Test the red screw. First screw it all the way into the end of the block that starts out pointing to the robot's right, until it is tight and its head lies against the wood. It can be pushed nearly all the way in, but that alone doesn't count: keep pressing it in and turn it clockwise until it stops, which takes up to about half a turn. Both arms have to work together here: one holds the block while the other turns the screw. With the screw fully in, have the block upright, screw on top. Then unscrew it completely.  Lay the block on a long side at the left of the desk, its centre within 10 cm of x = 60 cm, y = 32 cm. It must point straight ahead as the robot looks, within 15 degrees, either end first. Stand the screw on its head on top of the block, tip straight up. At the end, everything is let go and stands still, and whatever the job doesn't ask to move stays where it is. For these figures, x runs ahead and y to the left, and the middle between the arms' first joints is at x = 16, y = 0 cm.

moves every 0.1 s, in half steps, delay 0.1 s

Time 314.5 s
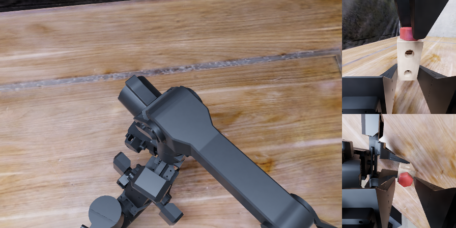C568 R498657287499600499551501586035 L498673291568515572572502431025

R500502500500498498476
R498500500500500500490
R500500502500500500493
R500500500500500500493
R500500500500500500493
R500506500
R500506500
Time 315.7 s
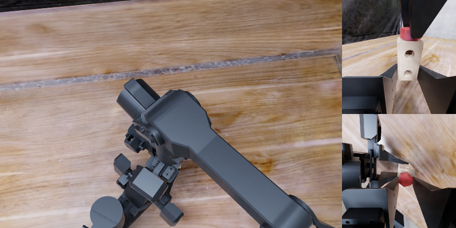C568 R497658287499600500565500576020 L498674290567516572573498432025

R500502502495616503500
R500504502493616503500
R502504502495616503500
R502504502496616501500
R502504502494616501490
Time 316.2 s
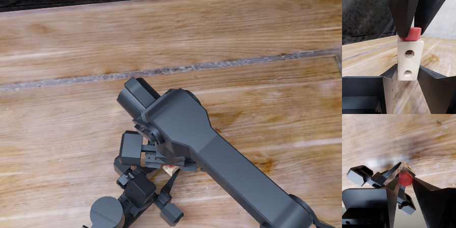C568 R497658288498600500599502483020 L498674290568516572573498432025

R502504502496570501504
R502504500498524500500
R504504501
R500504502500500500490
R502504502
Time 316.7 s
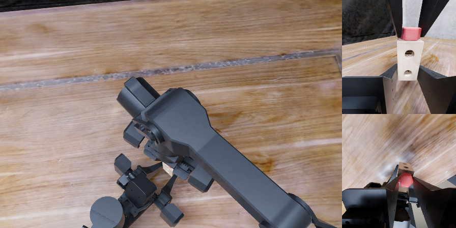C568 R497658289499600500584501446021 L498674290568516572573499431025

R502504500
R502502500500500498504
hold
hold
R502502500500500500490
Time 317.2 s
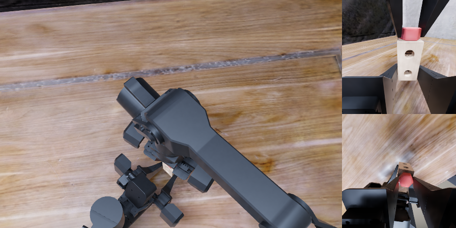C568 R497658289499600500584501446021 L498674290568516572573499431025

hold
hold
R502500500500500500504
R502500500
R500496500500484498500
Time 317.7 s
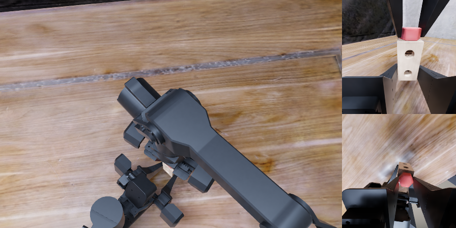C568 R497658289498600500584501446021 L498674290568516571573499431025

R500490500500468498490
R502492500503438496490
R500496498505418497490
R500498500505410497504
R500498500503410496500
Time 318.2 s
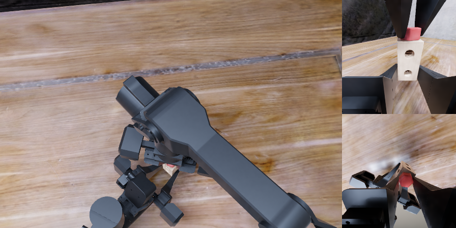C568 R497657288499600500599501488020 L498673290568515572573499432025

R500496498502412498500
R500496498504412499490
R502496500504410499490
R500496500505410497490
R500492498502430498504
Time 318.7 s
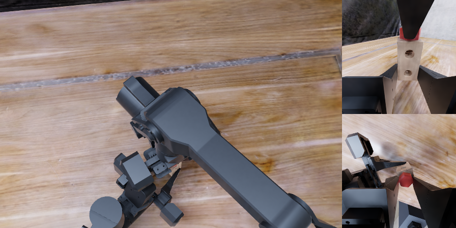C568 R497657288499600499580501561020 L498673290568515572573498432025

R500488500502448498500
R500480500502468498500
R500470500502476500490
R498464498502478500490
R498466498502480500504
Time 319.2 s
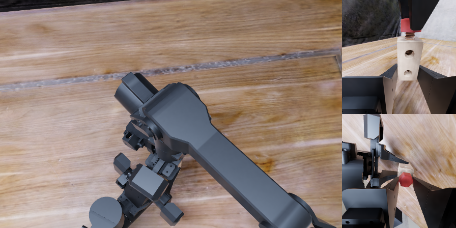C568 R498653288500600499553500585021 L498673291568514572573499432025

R498480498502488500500
R498490500
R498496500500498502490
R498496500
R498496500
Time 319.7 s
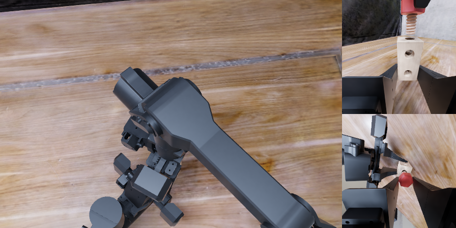C568 R498651288501600499547500588021 L498673290568515572573499432025

R498496498502500500504
R498496498
hold
R500500500500500500490
hold
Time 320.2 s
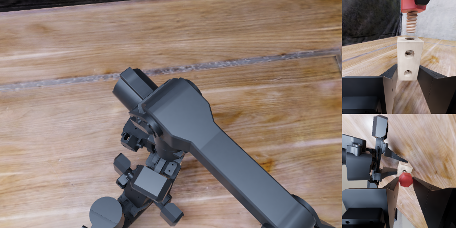C568 R498650287500600500546500589021 L498673290568515572573499432025

hold
R500500502505500507504 L488500498
R497498504510502516500 L476502496498498502490
R497498504508500513500 L480500497
R498500502506500511490 L480500499498498502490
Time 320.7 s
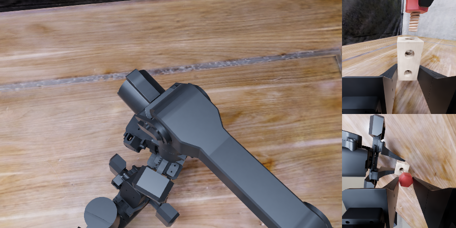C568 R498650288494600504547499588021 L495674290567516573574498432025

R498500502508502511490 L476500500496500501490
R497498504510502514504 L470502500493498503490
R500500502506500511500 L478500501
R500500502504500511500 L480502501496498501490
R497498504506500513490 L475502502494496501490
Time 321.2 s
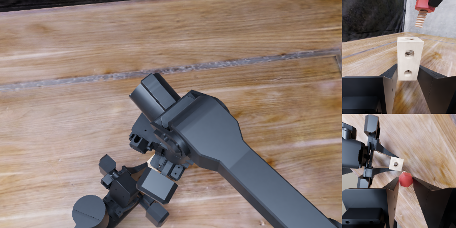C568 R498650288485598510548498588021 L490674290566520573575497434025

R497498504510500514490 L469502502492496503490
R497498504507500509490 L479502503493498503490
R497498504507502509504 L479502503493496503490
R497498506508502513500 L475500504492496503490
R495498505510502516500 L469502506489494504490
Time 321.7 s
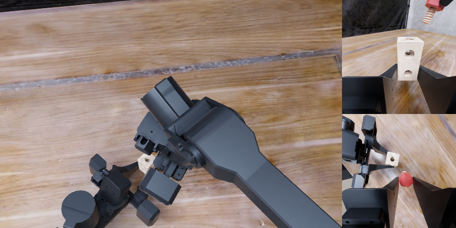C568 R497650289475595517549497587021 L484674290563526573577494436025

R497498504506500511490 L479502503492496503490
R497498504507500509490 L481500505490496502490
R495496505508500511490 L475500506487494504490
R495498507508502513504 L469504507485492506490
R497498506506500511500 L479502505489494504490
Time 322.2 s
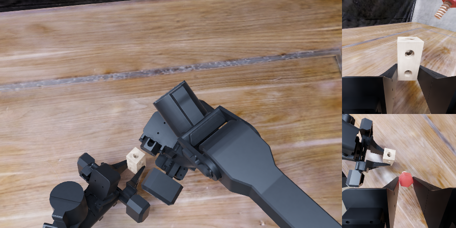C568 R496649291466591524550496587020 L477675291559536573580490441025

R495498503506500511500 L479500505487494504490
R495498505508500513490 L475502506485494506490
R493498507508502513490 L469504507481492507490
R495496505507502509490 L479502505487494504490
R495496505507500509504 L479500505487492504490
